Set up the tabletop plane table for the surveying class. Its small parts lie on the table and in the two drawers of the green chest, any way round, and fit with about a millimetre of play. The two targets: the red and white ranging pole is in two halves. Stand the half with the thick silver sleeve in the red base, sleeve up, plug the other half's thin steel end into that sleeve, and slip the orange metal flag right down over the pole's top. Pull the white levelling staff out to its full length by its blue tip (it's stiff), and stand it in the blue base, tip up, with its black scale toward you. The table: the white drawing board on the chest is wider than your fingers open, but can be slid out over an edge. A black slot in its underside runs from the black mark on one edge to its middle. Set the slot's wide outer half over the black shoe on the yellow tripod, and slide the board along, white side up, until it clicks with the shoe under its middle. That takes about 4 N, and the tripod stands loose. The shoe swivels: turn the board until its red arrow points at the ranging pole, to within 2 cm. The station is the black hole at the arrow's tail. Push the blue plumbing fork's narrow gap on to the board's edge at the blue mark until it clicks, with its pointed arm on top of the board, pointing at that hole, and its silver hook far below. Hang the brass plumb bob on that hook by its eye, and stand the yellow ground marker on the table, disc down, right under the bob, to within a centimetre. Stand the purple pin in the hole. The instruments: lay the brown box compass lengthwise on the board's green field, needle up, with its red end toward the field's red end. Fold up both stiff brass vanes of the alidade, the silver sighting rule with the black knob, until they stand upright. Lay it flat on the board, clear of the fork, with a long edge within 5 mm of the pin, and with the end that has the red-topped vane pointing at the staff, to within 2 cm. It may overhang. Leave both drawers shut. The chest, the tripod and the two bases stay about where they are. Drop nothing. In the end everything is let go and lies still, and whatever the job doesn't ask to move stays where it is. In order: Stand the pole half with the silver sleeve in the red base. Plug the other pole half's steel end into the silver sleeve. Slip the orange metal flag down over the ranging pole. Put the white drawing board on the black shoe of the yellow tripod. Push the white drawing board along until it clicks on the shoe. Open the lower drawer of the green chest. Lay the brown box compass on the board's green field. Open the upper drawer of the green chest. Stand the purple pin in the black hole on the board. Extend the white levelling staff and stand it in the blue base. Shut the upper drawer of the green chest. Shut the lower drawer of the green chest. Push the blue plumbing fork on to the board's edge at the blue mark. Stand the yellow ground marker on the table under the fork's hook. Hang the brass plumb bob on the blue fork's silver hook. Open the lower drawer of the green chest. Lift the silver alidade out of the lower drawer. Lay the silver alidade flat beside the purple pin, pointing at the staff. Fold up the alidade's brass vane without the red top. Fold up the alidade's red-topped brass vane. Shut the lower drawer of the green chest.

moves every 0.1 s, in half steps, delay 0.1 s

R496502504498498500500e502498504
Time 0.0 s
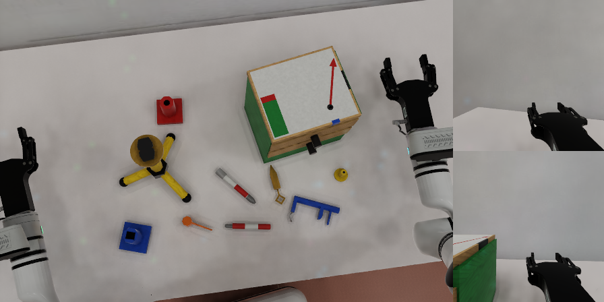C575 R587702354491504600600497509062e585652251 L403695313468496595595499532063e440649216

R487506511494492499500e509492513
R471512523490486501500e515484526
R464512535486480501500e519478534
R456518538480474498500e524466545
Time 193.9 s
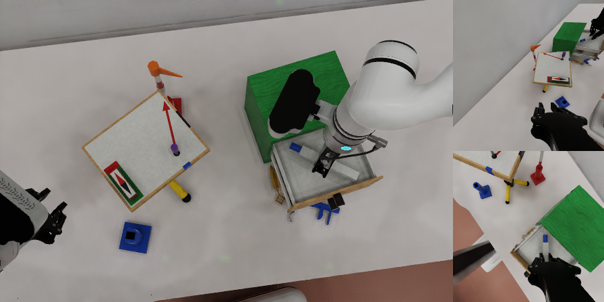C575 R544697302500600500545500589015e588588287 L440673281514586549575523439025e399571208

R461464486493490507490 L566476505496512478500e504492504
R463472488495492506490 L552480501496506481500
R457478486495488508490 L542484498498504482500
R442476476491482511490 L543484494498508482500
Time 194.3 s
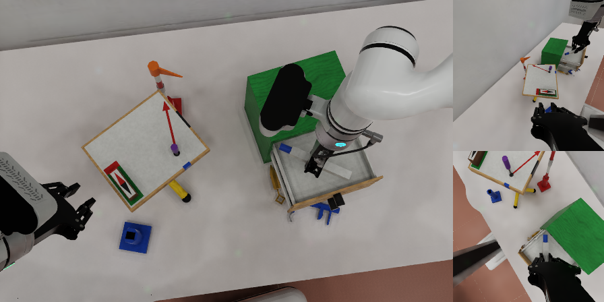C575 R536691299495600496537506593015e586587287 L451670281529584546572512432025e399570208

R434476475491482513490 L545484493496508479500
R434480473491480513490 L546486485494508477500
R435480471489478513490 L543492474490508477500
R442482474491482513490 L537496474492506479500
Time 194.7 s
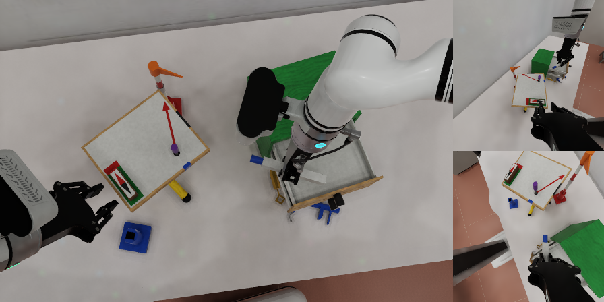C575 R523686294487598487522515596015e582588288 L461666279545580541567501425025e398574206

R440486474490480515490 L536494467492508477500
R437486471490476517490 L538492460493510475500
R450490477493484513490 L528496467492506479500
R450492475492482515490 L521498468492506483500
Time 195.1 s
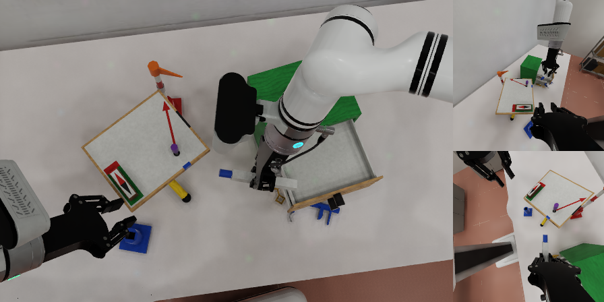C575 R511684289479595479506522597015e577592289 L468664273559573534560488421025e396581202

R440492474492476521490 L521496468494508483500
R460496480493486513490 L514498477495504489500
R466498478493486513490 L505500492
R450494475492476521490
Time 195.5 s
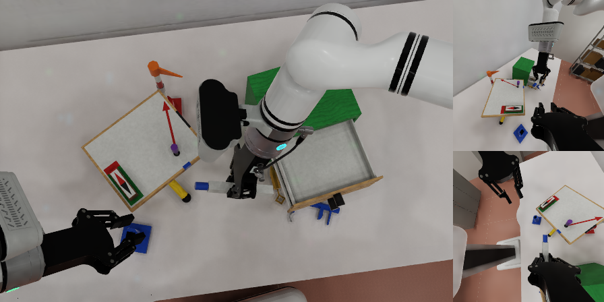C575 R502682285471591472488526596015e573596289 L471663269565570530557482419025e395585200

R443494470491474525490
R449496469491476525490
R455496469491478527490
R460496474493480525490
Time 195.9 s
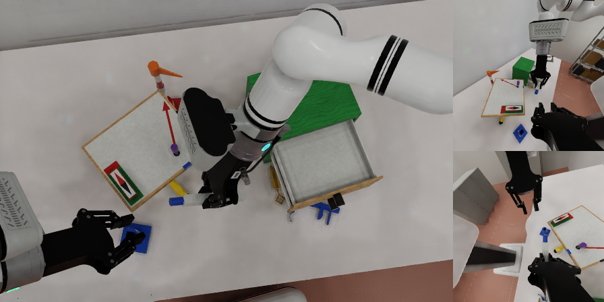C575 R491680280460583461465525590015e570602289 L471663269565570530557482420025e395585200

R476498481494488516490
R480496484497490514490
R479496486496488516490
R481496486497490514490
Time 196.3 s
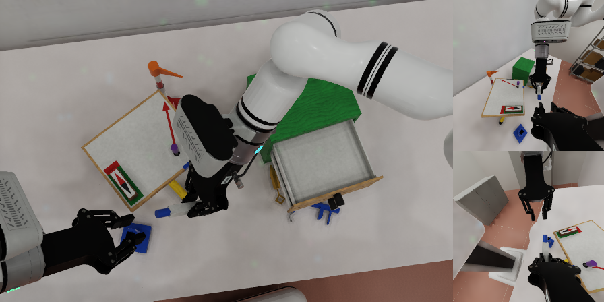C575 R486680277454577455453522586015e568607288 L471663269565570530557482420025e395585200

R485496488497492512490
R491496491497494508490
R491498493497496508490
R487496491499494510490
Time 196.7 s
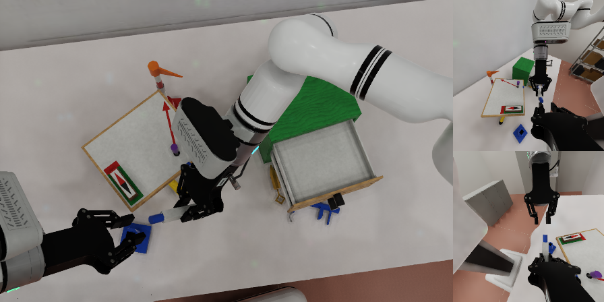C575 R484679275451573452447520583015e566609287 L471663269565570530557482420025e395585200

R487496491499492510490
R491496493497494508490
R494496495
R496498498
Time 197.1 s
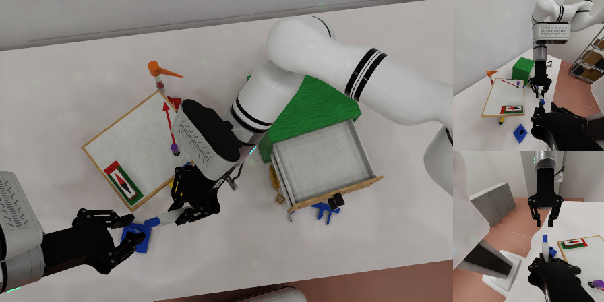C575 R482679274450570449444518581015e565611287 L471663269565570530557482420025e395585200

hold
hold
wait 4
L506510505
L511518507
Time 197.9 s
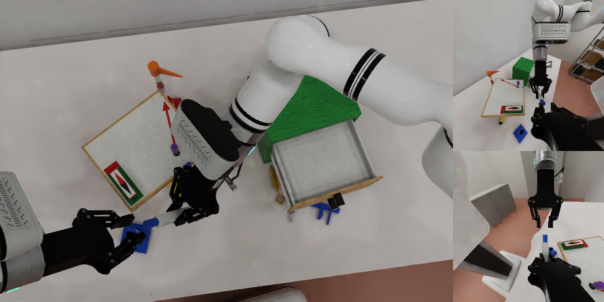C575 R482678274450570449443518581015e565611287 L471664269565570530557482420025e395586200

L515522510
L515518512502502498500
L513516509
L511514507
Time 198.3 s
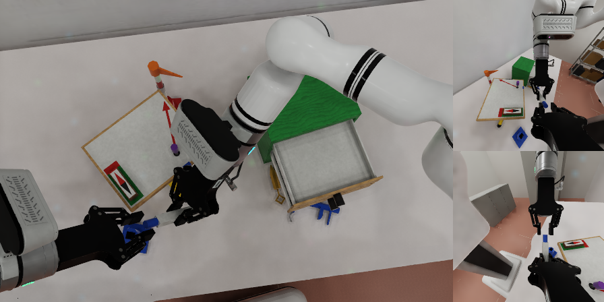C575 R482678274450570449443518581015e565611287 L474668270566569530556482419025e395589203

L509512507
L509510507
L506508505
L506506505
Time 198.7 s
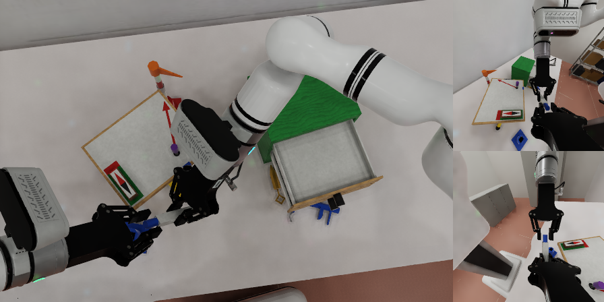C575 R482678274450570449443518581015e565611287 L476669271566569530556482419025e395591205

L508510505
L504508504
hold
hold
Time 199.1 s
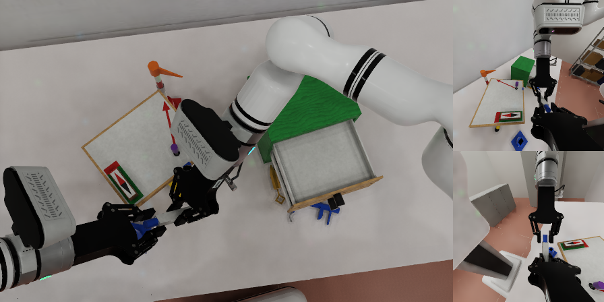C575 R482678274450570449443518581015e565611287 L477670272566569530556481419025e396592206

hold
L500502500500500502475
L500502500500500502475
L500500500502502500487
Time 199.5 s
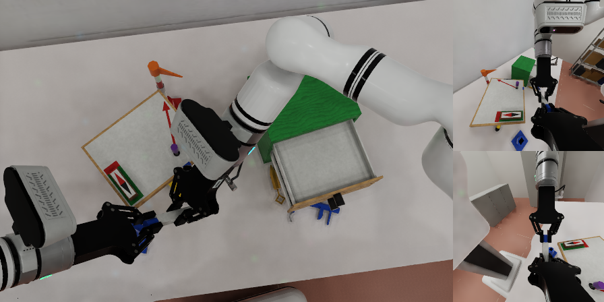C575 R482678274449570449444518581015e565611287 L477671272566569530556482419012e396591206

L500500500502500500490
L500500500498498500490
L500500500500500500490
hold
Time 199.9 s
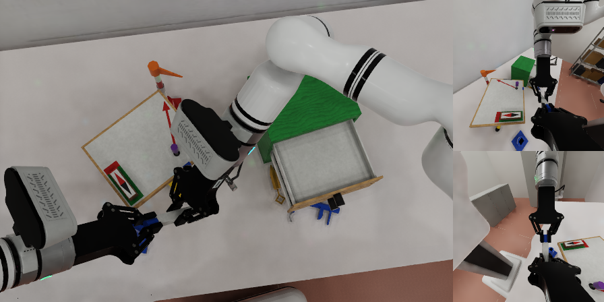C575 R482678274450570449443518581015e565611287 L477671272566569530556482419012e396591206

hold
hold
hold
R504504500 L496496498
R508506503 L492492497
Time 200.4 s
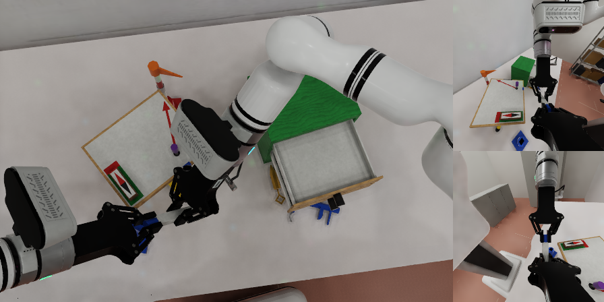C575 R482678274449570449443518581015e565611287 L477670272566569530556482419012e396591206

R514512505 L488488495
R517518508 L486486495
R521520508 L487486493
R521520506 L487488491
